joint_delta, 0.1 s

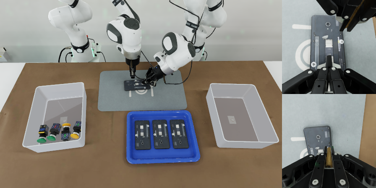R joints 23 0 24 -136 0 136 139, 335 -43 55, 0 -1 -100, -100 2 0, 11. L joints -27 4 -17 -142 -73 148 110, 361 23 25, -6 -62 -78, -99 -3 11, 0. Camera 1037 -33 853, -58 3 -81, 3 100 2

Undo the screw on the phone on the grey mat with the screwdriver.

R500500500492501507478489 L500504500500501502501500
